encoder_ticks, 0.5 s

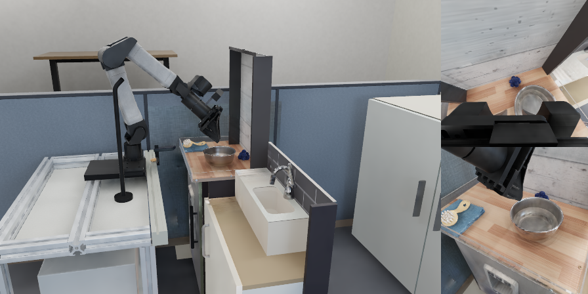R joints 15 74 34 -7 25 24, 310 28 77, 71 -24 -66, -32 -95 0, 34. Camera 60 -1279 486, 19 93 -32, 98 -20 0
2222,2895,2438,1973,2330,2322,34

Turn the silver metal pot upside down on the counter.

2220,2887,2437,1972,2344,2320,35
